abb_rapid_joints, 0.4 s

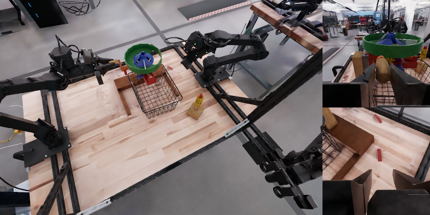R joints -29 22 24 -55 17 22, 122 -346 111, 53 34 -77, 55 -84 0, 30. L joints 31 78 40 32 33 4, 129 60 263, -4 -100 -9, -100 4 -2, 19. Camera -445 102 774, 44 -23 -87, -46 -89 1
T_ROB_R: MoveAbsJ [-29.2,22.4,23.9,-54.8,17.3,21.8], vmax, fine, tool0;
T_ROB_R: g_MoveTo 29.7;
T_ROB_L: MoveAbsJ [31.4,77.8,40.2,32.0,33.2,4.1], vmax, fine, tool0;
T_ROB_L: g_MoveTo 18.8;

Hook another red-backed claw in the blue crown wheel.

T_ROB_R: MoveAbsJ [-33.0,29.5,20.8,-44.4,14.9,18.1], vmax, fine, tool0;
T_ROB_R: g_MoveTo 30.1;
T_ROB_L: g_MoveTo 0.0;
